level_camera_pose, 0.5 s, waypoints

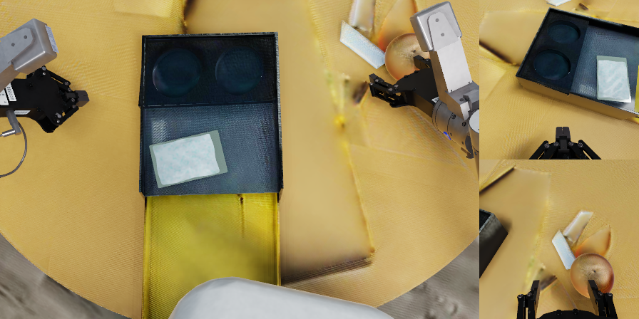R 228 941 389, -28 71 64, 92 0 40, 64. L -217 907 336, 66 71 25, 36 0 -93, 0. Camera 1046, 0 96 26, 100 0 0
R557735347472571564592500540064 L446727334566571525536500407000

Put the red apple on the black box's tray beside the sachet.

R571746347477570567594500533070
